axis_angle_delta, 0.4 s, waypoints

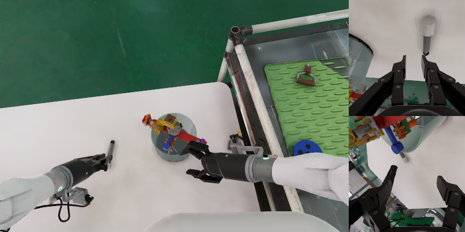R 447 -33 188, 23 71 -66, -64 -41 -66, 70. L 486 236 87, 47 -27 -84, 19 96 -20, 24. Camera 235 -3 1037, 40 1 -92, 2 -100 0

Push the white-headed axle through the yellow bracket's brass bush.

right position: 0.0 0.0 0.0; gripper: 7.0
left position: 0.6 1.0 -2.5; rotation: 0.92 0.28 0.27 8.9; gripper: 2.4
